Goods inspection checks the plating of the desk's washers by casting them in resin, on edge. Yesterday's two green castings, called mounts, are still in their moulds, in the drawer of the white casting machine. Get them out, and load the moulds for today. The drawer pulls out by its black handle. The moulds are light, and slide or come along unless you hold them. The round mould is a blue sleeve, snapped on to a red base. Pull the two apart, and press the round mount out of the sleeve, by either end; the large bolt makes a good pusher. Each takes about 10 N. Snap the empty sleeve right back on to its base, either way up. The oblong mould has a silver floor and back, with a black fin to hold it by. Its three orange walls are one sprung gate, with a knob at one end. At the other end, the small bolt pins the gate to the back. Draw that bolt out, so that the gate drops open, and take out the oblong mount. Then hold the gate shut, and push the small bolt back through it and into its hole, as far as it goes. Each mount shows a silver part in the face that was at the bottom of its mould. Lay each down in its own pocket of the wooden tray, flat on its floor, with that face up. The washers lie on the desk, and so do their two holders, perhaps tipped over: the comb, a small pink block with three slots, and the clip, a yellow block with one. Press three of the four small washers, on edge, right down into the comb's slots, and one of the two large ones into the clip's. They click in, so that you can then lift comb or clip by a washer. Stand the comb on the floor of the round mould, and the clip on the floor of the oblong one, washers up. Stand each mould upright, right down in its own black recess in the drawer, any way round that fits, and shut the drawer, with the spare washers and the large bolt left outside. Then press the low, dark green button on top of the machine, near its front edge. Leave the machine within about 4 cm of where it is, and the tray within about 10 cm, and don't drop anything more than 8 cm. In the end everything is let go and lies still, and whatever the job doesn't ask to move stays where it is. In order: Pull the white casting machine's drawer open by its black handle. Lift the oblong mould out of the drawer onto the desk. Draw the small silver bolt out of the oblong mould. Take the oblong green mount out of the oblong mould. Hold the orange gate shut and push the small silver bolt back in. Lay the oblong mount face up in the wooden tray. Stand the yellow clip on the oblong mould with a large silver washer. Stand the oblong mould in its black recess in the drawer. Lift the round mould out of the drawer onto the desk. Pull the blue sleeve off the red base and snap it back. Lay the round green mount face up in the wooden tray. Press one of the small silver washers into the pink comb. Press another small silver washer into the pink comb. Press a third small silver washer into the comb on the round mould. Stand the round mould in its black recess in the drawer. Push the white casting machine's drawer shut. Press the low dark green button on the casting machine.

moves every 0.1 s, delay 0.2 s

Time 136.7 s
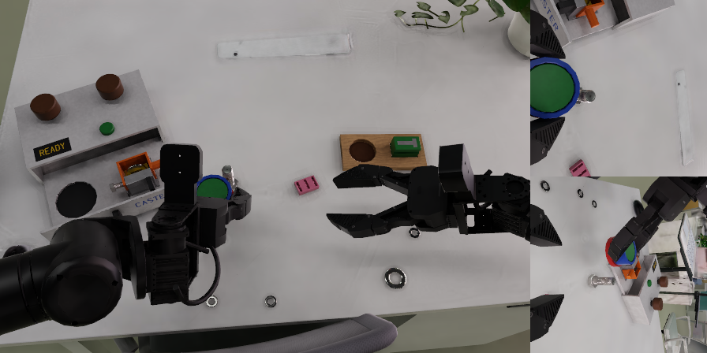C563 R525671329414547521523500597059e633603255 L479677334507577564599500489070e395609255

L520523499500517501490
L519523499500516501490
L511519502501510500490
L503517502500504500490
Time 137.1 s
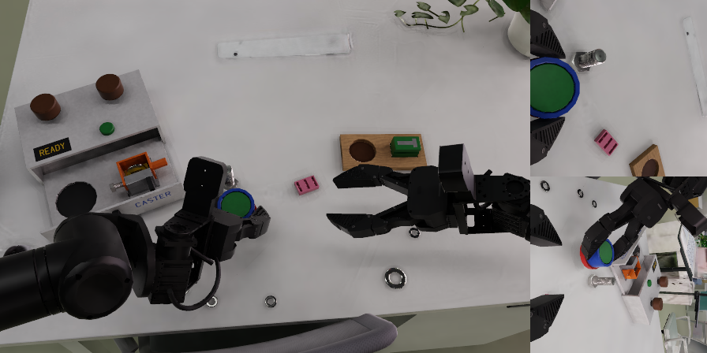C563 R525671329414547521523500597059e633603255 L488687333523577560593500463070e398611257

L501512501
L501506502
R487508499500502502515 L501501503
R474515498501504503515 L501500502
